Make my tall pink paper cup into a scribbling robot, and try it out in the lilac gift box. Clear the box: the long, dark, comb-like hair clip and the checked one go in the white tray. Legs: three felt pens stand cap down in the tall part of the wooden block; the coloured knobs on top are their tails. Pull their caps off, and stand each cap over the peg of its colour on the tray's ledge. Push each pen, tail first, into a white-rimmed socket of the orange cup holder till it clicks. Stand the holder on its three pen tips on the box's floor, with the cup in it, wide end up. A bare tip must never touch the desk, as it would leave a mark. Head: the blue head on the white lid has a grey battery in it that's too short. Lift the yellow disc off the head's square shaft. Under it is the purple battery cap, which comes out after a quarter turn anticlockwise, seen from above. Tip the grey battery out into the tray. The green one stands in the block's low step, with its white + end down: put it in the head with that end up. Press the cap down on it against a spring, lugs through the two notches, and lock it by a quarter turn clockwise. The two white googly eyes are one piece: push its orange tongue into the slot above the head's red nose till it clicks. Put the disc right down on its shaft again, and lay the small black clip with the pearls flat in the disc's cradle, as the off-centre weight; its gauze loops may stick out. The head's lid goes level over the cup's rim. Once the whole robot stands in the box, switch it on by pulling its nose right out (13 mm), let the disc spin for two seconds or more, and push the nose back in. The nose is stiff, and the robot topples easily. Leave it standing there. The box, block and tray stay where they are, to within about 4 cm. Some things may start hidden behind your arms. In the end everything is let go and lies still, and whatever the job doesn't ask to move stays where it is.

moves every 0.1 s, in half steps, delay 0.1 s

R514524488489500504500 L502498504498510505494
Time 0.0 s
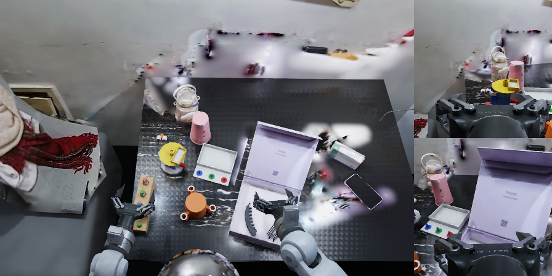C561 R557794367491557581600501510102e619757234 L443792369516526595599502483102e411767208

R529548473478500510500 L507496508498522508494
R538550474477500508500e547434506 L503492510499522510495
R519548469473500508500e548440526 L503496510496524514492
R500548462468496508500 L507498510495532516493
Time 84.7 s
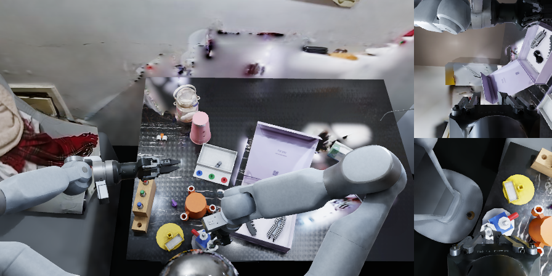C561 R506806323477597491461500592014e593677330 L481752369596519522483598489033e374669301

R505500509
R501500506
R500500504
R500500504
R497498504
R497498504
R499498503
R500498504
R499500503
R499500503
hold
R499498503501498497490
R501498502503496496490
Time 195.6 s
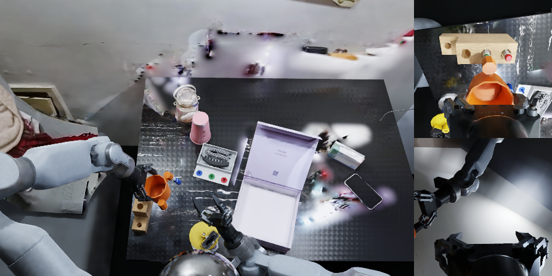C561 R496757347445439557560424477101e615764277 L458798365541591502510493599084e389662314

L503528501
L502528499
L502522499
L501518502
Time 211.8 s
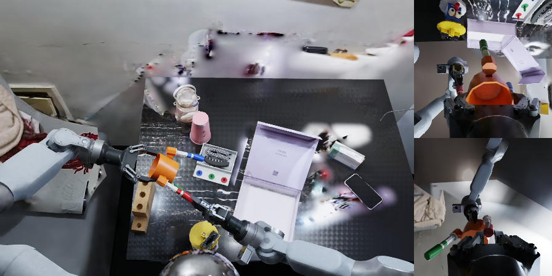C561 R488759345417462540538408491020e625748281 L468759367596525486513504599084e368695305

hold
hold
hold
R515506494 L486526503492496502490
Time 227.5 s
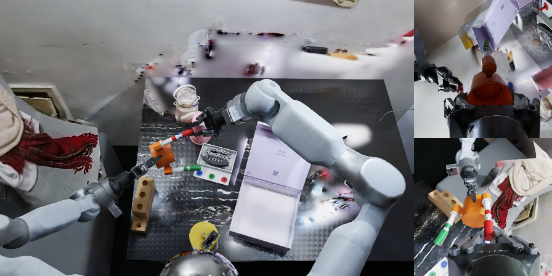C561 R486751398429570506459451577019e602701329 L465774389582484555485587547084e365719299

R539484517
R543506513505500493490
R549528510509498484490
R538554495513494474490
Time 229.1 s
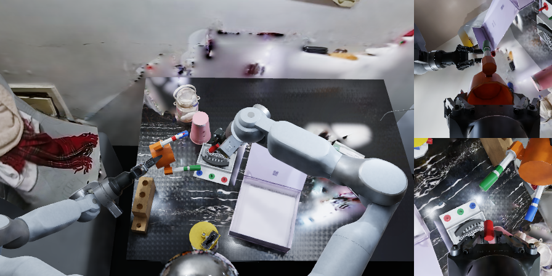C561 R507782399469591526428460556019e603699329 L465774389582484555485587547084e365719299

R517562489513492474490
R508550482508492482490
R508552482508494482490
R517562489513494474490
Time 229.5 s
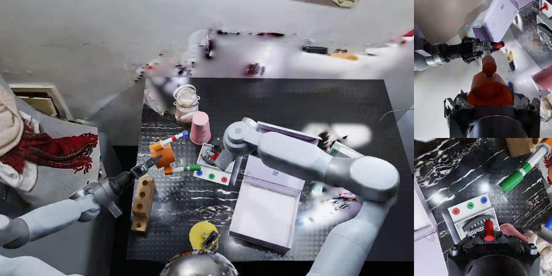C561 R510791398481593533421466550019e600699331 L465774389582484555485587547084e365719299

R507554480507492480490
R509554479507492480490
R518562488513494474490
R509554479507494483490
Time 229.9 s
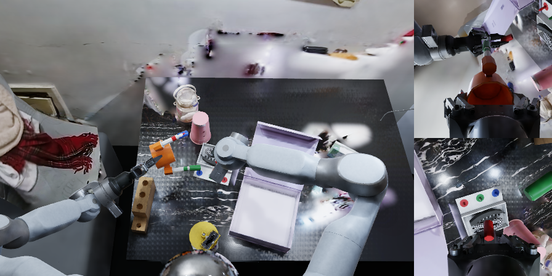C561 R513801397494591541414475544019e595699334 L465774389582484555485587547084e365719299

R510550481507494483490e475520513
R514548492512494480490
R509556479506492481490
R506534485503496489490
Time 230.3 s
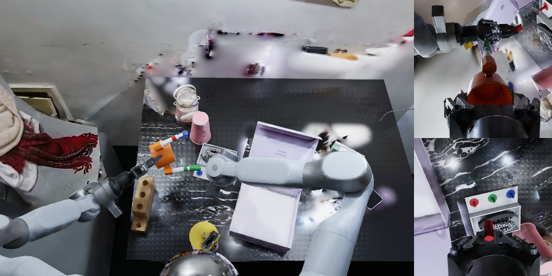C561 R516812395506588548409485539019e588703337 L465774389582484555485587547084e365719299

R507526492504498491490
R508526493506498490490
R508530489503496489490e487526505
R507524492502496492490e495530503
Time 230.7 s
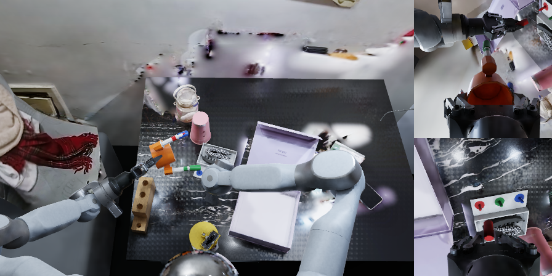C561 R517815394510585551408489537019e585705339 L465774389582484555485587547084e365719299

R502522492502498495490
R503518494502500495490
R503518494503498494490
R506518494503498494490e497530499
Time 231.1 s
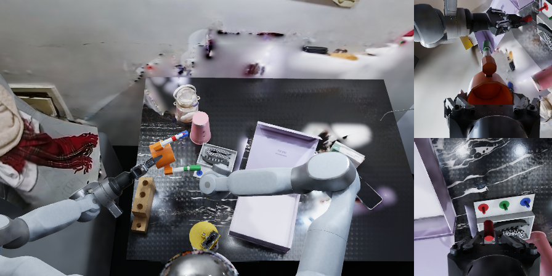C561 R518819394513583554407492535019e583709339 L465774389582484555485587547084e365719299

R505516493e503532496
R501512493
R500504500
hold
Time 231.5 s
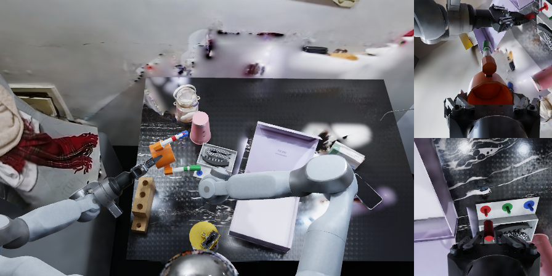C561 R519820393515583554406494535019e583712339 L465774389582484555485587547084e365719299

R501504497
R500504496
R501502497
R501502497
R501502497
R498502496
R498502496
R499502498
hold
R498502496
R500514496501502493490
R501526493504506486490
R496534493502502492490
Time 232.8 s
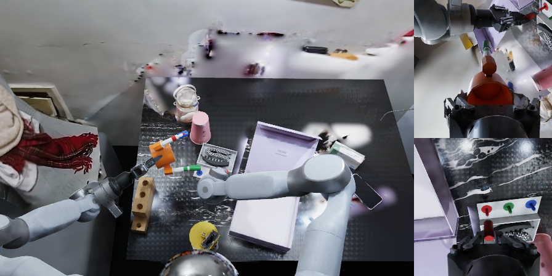C561 R519822393520581555407497537019e581714340 L465774389582484555485587547084e365719299

R497532495e495540496
R504524500e509540491
R503518496
R501514497
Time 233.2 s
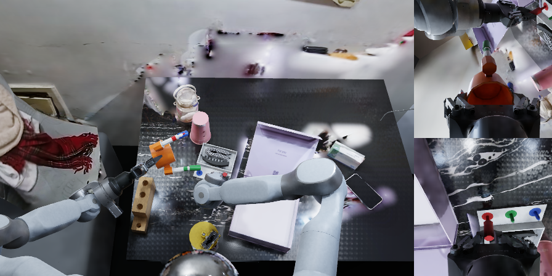C561 R519827392520581555407498537019e579719340 L465774389582484555485587547084e365719299

R500514500
R499516498
R499518498e505532493
R499516498e506534490
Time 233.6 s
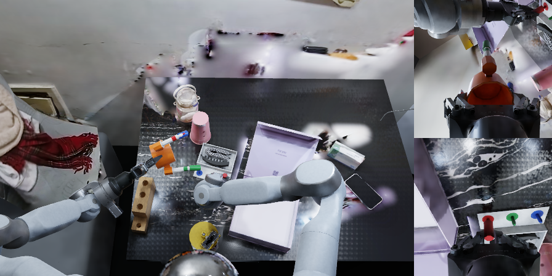C561 R519829393520580556407498536019e579721339 L465774389582484555485587547084e365719299

R502512495
R501504497
hold
hold
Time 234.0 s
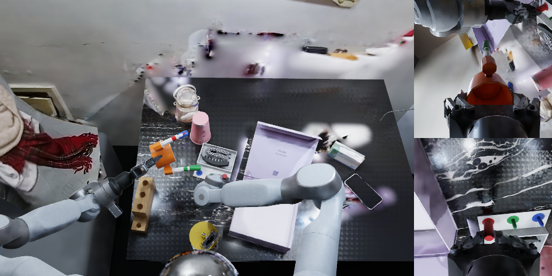C561 R519830392520581556407498537019e580724339 L465774389582484555485587547084e365719299

R502502499500502500516
R502502499500502500516
R499502498500500500513
hold
hold
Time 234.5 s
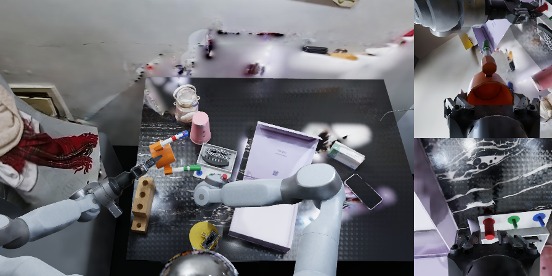C561 R519831392521581555407498537033e580724339 L465774389582484555485587547084e365719299

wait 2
R499470498 L496486497498502488490
R498440501 L493474492494504476490
R497440504 L494480494496504480490
R495442498497498506500 L494478494496504480490
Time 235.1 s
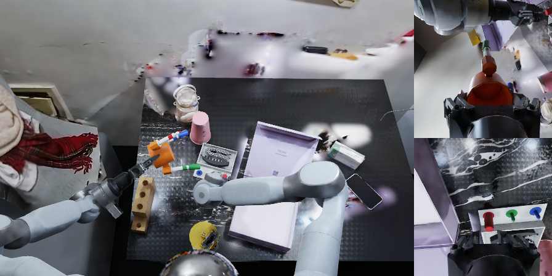C561 R519824392521581556407498537033e582720339 L464771388581477554495589545084e366720299

R493436490492496514500 L492472493493504474490
R491436500494498515500 L494476494495504478490
R486436496490496519500 L495476491497504477490
R482434487485494526500 L493470492494504472490
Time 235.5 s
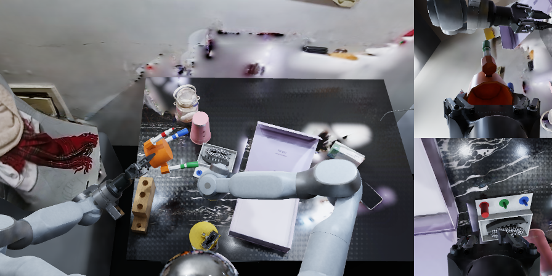C561 R517813391512585551407492535033e589714337 L462766387578466553511590541084e367723300

R489442497491498521500 L494478494495504478490e500522488
R488444495491498521500e544470476 L494476494495504478490e500526487
R481438485486494528500e552472470 L489470492494502472490
R491442500493496520500 L492476493496502480490
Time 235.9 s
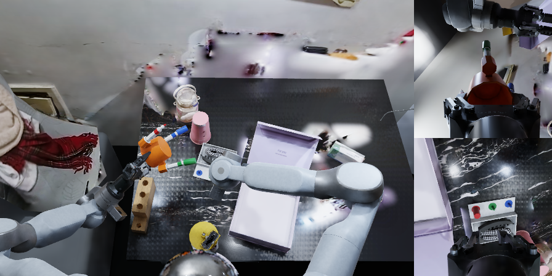C561 R513800388493591541408478533033e600709331 L459760385571453553530588537084e367727299

R490446499491496521500 L502490495498502492490
R479438486484494529500 L500496500
R491446500491498521500 Le497514486
R491448500493498520500 Le498516483
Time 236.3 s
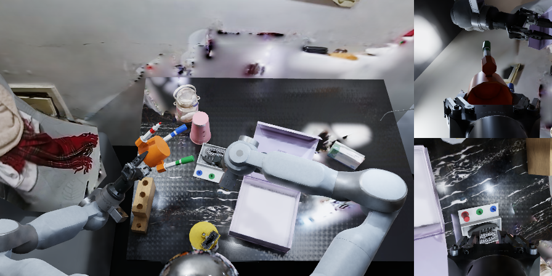C561 R511789387478592534412467533033e608707325 L460759384570451553534587536084e367728298

R482442487485494526500
R494452501492498518500
R493452504491500521500
R483444489484496529500
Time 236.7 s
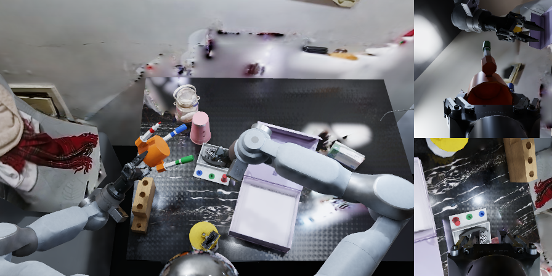C561 R507780383463590523416456533033e613706321 L460758384569451553534587536084e367730296

R486430496483496532500
R485432492483496532500 Le498512488
R484436495484496534500 Le498514483
R485438492482496535500
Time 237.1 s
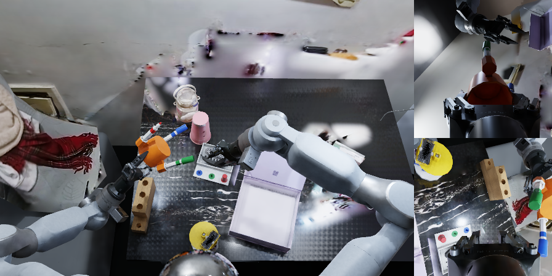C561 R503768381444582512425444536033e616707317 L460759384570451553534587535084e367731295

R485440492481496533500
R485442494483496532500
R494466501490498519500e501520497
R496474500491498516500e499522498
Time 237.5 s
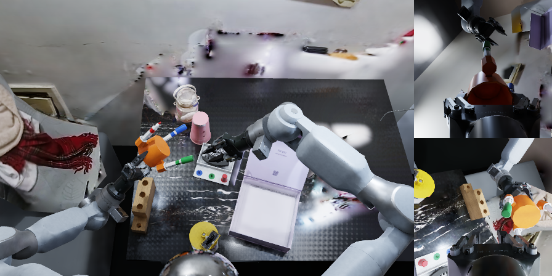C561 R500757378427569500437433540033e618709315 L460758384569451553534587536084e367731294

R487466493488496520500
R489468497490496519500 Le498512488
R495480498495498512500 Le499514485
R495486498494500510500
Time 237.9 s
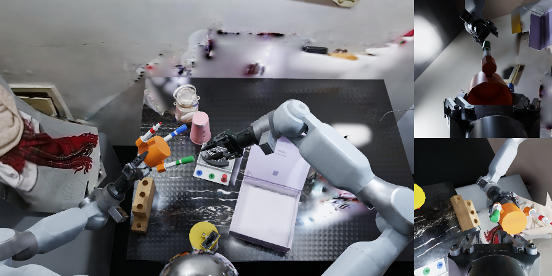C561 R498751377420559494445429544033e618712315 L460759384570451553534587535084e366732293

R494482497492498511500
R497482499494498510500
R495484498496498509500e497522499
R494484497494498510500e497526499
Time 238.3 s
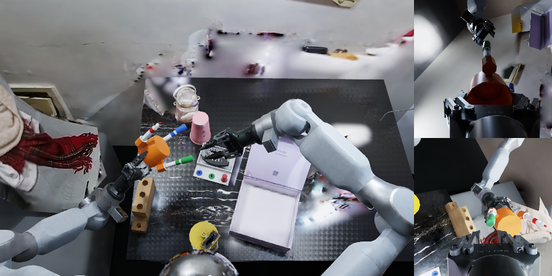C561 R497748376416553491449427546033e618713315 L460758384569451553534587536084e366733292

R494484497494498510500
R495486498496500509500 Le499510489
R497492499 Le499510489
hold
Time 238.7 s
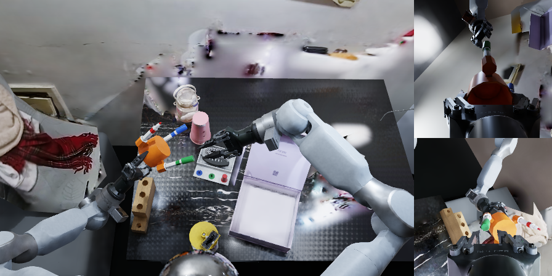C561 R495746376413548488453426548033e617717315 L460759384569451553534587535084e366734291

hold
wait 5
R489514497500500512500
R481524494499500519500
R485536492497500515500
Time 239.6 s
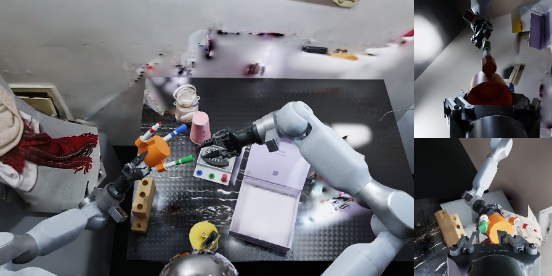C561 R493747375409540488459422548033e617720314 L460758384569451553534587536084e366734291

R484522495499500507500e492538498
R482514496e488532502
R477506496
R481506494
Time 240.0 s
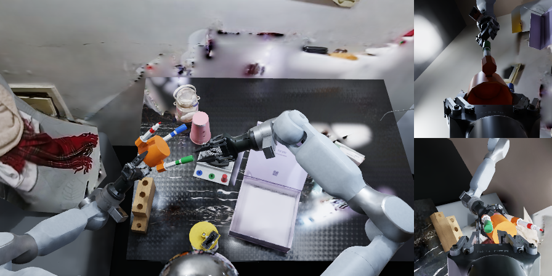C561 R490750375408537488462421549033e616725314 L460758384569451553534587536084e366734291

R484506495
R484506495
R481508494e489522504
R485506494e488524502
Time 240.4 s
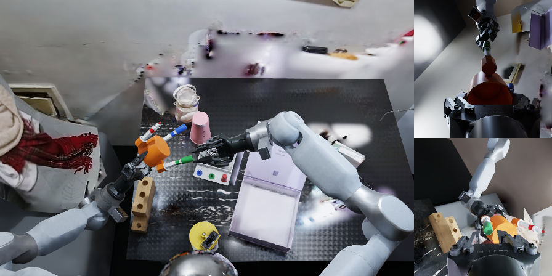C561 R488752375408538489462421548033e615727315 L460758384569451553534587536084e366734291

R493502495498498501467
R496500497500498500467
R497500499500500500477
R497502499500500500481
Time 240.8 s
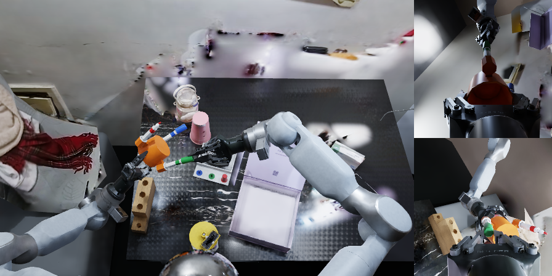C561 R487752374408537488462421549019e614729315 L460758384569451553534587536084e366734291

R497502499500500500481
R499500498502500499481
hold
hold
hold
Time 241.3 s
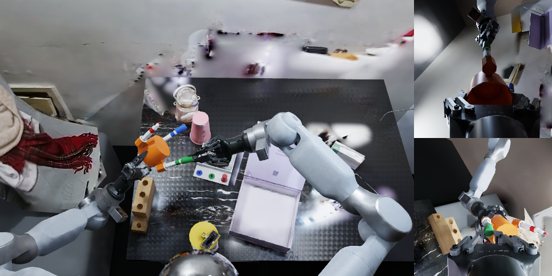C561 R487752374408537488462421548019e614729315 L460758384569451553534587536084e366734291

hold
R504498500
R512496500
R514494501
R516494505
R516494505e500512496
R516494505e499516494
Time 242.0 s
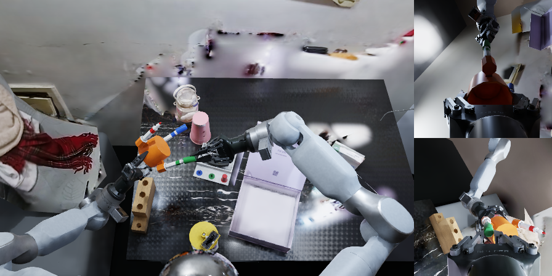C561 R489751374408538488461421548019e615729314 L460758384570451553534587536084e366734291

R509498504
hold
hold
hold
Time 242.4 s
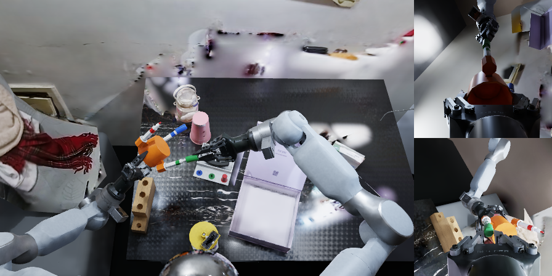C561 R491750375408538488462421548019e616730313 L460758384569451553534587536084e366734290

R518494504 L487492498497496495490
R534486504 L477486495492492489490
R546484509 L485488494495494491490
R544480510 L502494495
R540506515501500490490e501506497 L504496498
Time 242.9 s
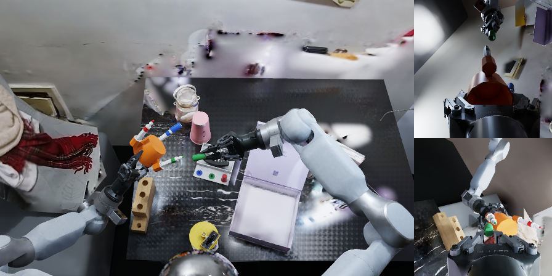C561 R497748375408537488461421548019e617729311 L456757384565450557536587534084e365733289

R538532520505500479490e492506507 L504498498
R519554522505500472490 L504498498e500510488
R506566519506498469490 L504498498e500512488
R495548512504498477490 L504500498
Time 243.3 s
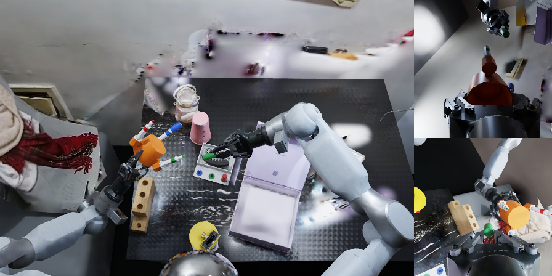C561 R504757379417554489447428545019e616729313 L456757384565450557537587534084e365734288

R497550511504498477490 L505500497
R501562515507498471490 L505500497
R499550510504498477490 L505500497
R497550511504498477490 L504500498
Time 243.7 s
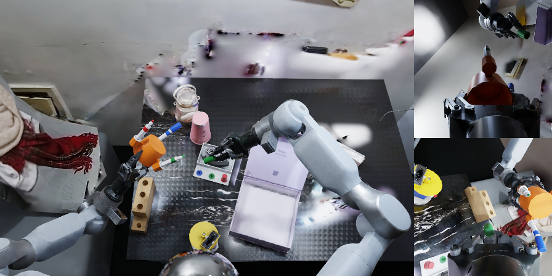C561 R504767382426567490437436543019e612728317 L456757384565450557537586534084e365734287

R502564517504498470490
R496550509504498477490e479474528
R498550513504498477490e479470528 Le500510488
R505564518506498469490 Le500512488
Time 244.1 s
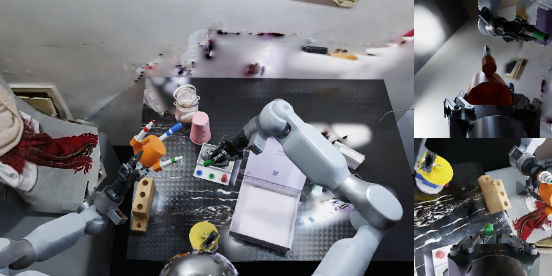C561 R504779385440580493425448540019e607725323 L457757384565450557537587534084e365735287

R499552510503496476490
R499550510504496477490
R504564520504498470490e461476533
R499552510501498477490e466472530
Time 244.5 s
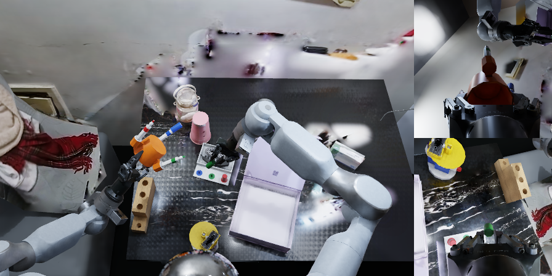C561 R505789387454589494417460538019e602723328 L457757384565450557537586534084e365736286

R502552512504498475490
R506562519506498469490
R498552508504496477490
R500550512504498477490e454480528
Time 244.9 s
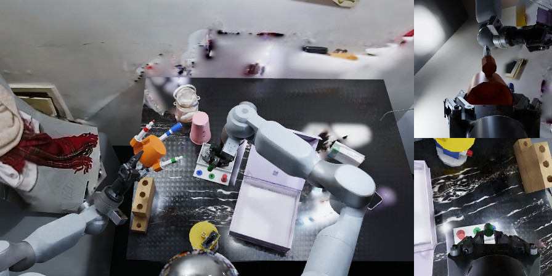C561 R505802390473596496409476535019e592720334 L457757384565450557537586534084e365736286

R506554515503500476490e447476529 Le501510490
R502550512503496476490 Le500510488
R503528510503498485490
R502524508502500487490
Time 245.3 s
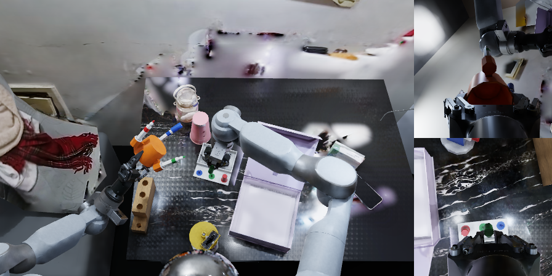C561 R505811392487599498407488534019e583718339 L457757384565450557537586534084e365737284

R502526508502500487490e468484513
R500528504500498488490e466482514
R504520507501498490490
R502516508502500492490
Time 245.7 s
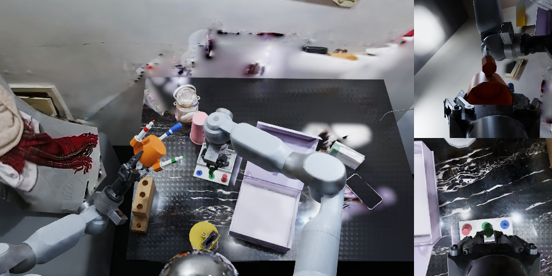C561 R506816393494600498406495533019e577716341 L457757384565450557537586534084e365737284

R501514506502500492490
R502516504501498493490
R502518504501498493490e476490506
R502516504501500493490e477488508 Le501510490
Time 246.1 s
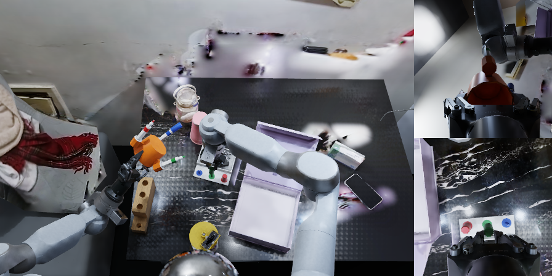C561 R506818394498600499406499533019e574717342 L457757384565450557537586534084e365737284

R502506504 Le501510490
hold
hold
hold
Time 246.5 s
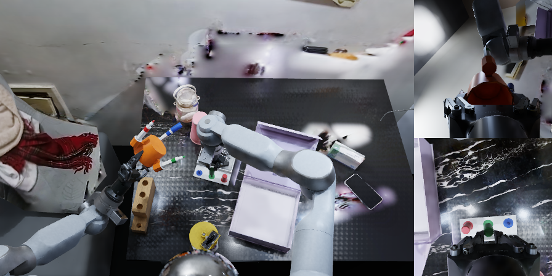C561 R506819395501600500406501533019e571716342 L457757384565450557537586534084e365738283

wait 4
R498512505498498501490
R500524509496498500490
R503532505
R501528502
R502524499
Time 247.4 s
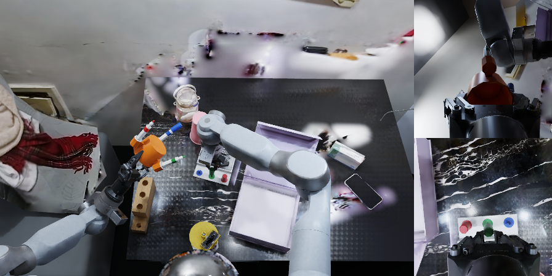C561 R506823396501600498405501533019e569718343 L457757384565450557537586534084e365738283

R501514497
R501512497
R500514500
R502518499
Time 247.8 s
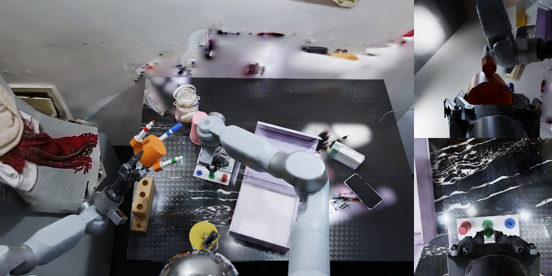C561 R506826396501600498406501533019e569719342 L457757384565450557537586534084e365738283

R502518499
R499514498
R499510498
R501506497
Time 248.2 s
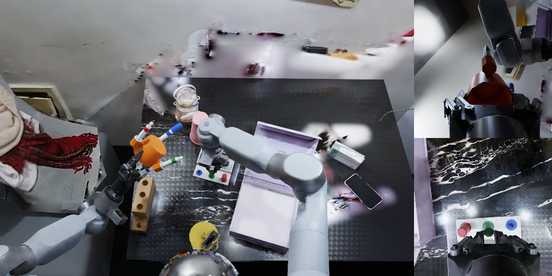C561 R506829396501600498406501533019e568720342 L457757384565450557537586534084e365738283

R502502499
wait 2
R502502499500498500516
R502502499500498500516
R502502499500500500513
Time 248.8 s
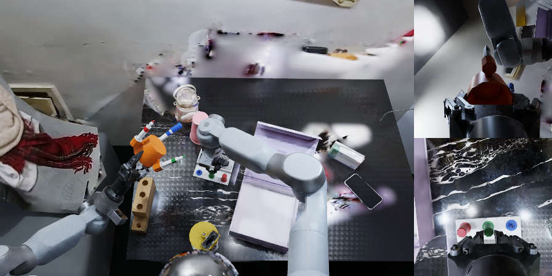C561 R506829396501600498405501532030e568721342 L457757384565450557537586534084e365738283

hold
hold
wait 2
R501472497
R499442498
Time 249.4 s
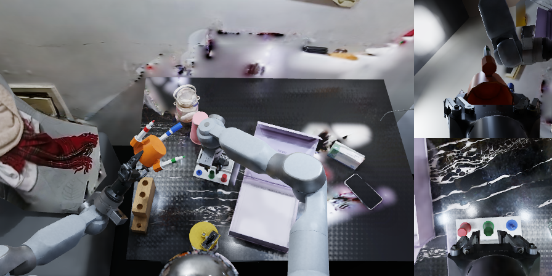C561 R506828396501600498405502532033e568720342 L457757384565450557537586534084e365738283

R496440505
R493442499499502507500 L507498471499508494490
R493440488495504512500 L514494442497516490490
R495432491495504516500 L518496429497520490490
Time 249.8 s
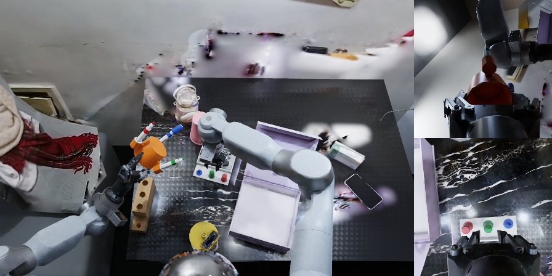C561 R506816394497600496406499534033e573714342 L458756378566448554542585531084e365738282

R493432488494506519500 L516492430499520489490
R493434483492506523500e546462489 L516492430498518488490e497506474
R490434482492506523500e545460487 L516494430496518489490e496508472
R497436486493506520500 L515492431496518489490
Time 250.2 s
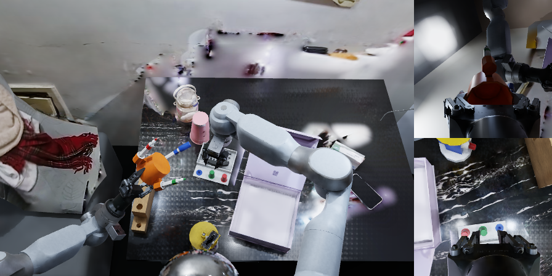C561 R504805391483598491408488538033e581710340 L461755366569444546551583524084e364738279

R494436481492508523500 L515490431498518488490
R492436481492508523500 L515492431498518488490
R492432481490508524500 L509498459499512494490
R490428478488506525500e540474481 L502500487e501510481
